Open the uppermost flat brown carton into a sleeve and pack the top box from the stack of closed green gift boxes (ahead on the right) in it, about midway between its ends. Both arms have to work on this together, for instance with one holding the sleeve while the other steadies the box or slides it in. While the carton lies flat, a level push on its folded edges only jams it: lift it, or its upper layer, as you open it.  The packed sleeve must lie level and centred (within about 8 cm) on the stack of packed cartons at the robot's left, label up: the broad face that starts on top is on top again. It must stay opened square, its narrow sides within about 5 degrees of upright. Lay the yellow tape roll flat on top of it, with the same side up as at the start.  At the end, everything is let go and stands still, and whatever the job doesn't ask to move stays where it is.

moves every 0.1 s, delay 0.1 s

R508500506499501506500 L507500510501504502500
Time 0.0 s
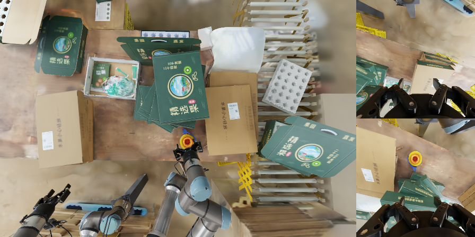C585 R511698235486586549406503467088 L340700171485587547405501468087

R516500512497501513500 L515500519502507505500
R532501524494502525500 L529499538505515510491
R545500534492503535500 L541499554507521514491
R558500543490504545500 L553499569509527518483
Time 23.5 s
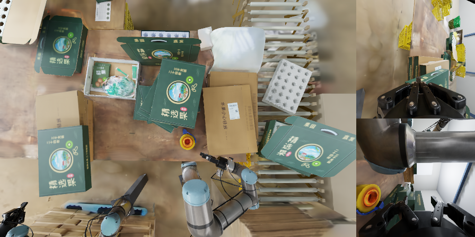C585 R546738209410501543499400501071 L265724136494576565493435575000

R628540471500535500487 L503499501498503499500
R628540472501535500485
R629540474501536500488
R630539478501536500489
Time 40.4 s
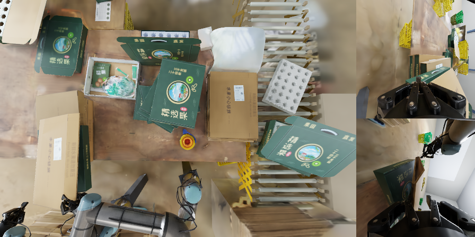C585 R352698163414533540463407496048 L266724136496577564495436577000

R526555504498500520500
R526560503498500521500
R524561503498500521500
R521562502498500520500
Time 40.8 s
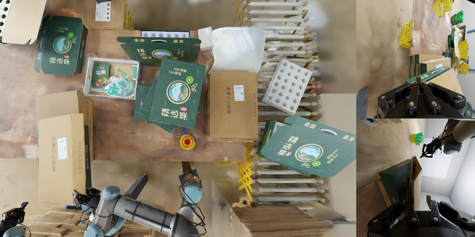C585 R357712164410519539479402497048 L266724136496577564495436577000

R519562502498500520500
R517561502498500519500
R523547497498500515500
R530533492499500510500
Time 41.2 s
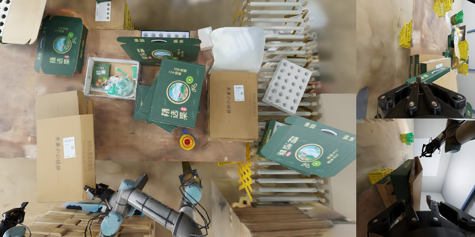C585 R361726164408504539495400499048 L266724136496577564495436577000

R537521487499500506500
R542510484500500503500
R543503482500498502500
R542498482500495501500
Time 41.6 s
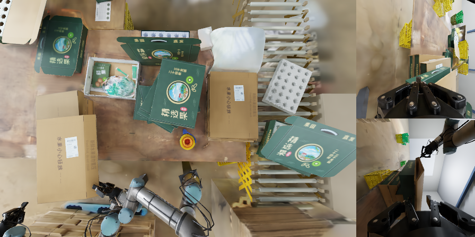C585 R369731162408501539499400500048 L266724136496577564495436577000

R532491485500488501500
R522485490500481500500
R513487494500483500500
R507490496500487500500
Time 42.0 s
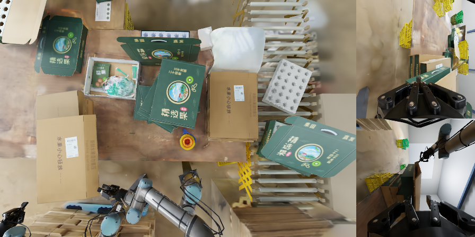C585 R377729158404500529500400500048 L266724136496577564495436577000

R505494498500492500500
R503497499500496500500
R502499500
hold
